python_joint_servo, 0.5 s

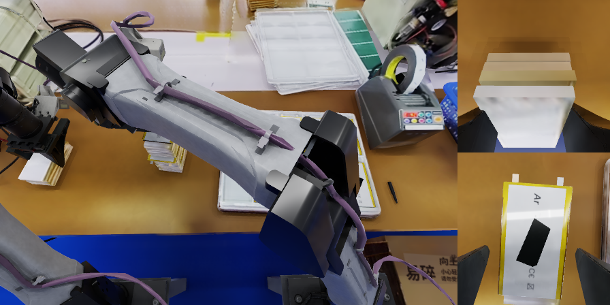R joints 56 127 124 -63 36 53, 344 138 156, 67 -7 -74, -9 -100 1, 87. L joints 32 124 96 -64 1 38, 311 446 32, -2 -3 -100, -12 -99 3, 56. Camera 54 -1 551, 46 -1 -89, -2 -100 0
right.servo_j([0.970, 2.221, 2.158, -1.105, 0.631, 0.930])
right.gripper.move(0.087)
left.servo_j([0.554, 2.164, 1.674, -1.109, 0.010, 0.671])
left.gripper.move(0.056)

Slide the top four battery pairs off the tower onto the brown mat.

right.servo_j([0.977, 2.222, 2.135, -1.080, 0.677, 0.952])
left.servo_j([0.549, 2.179, 1.621, -1.043, -0.003, 0.684])
left.gripper.move(0.045)
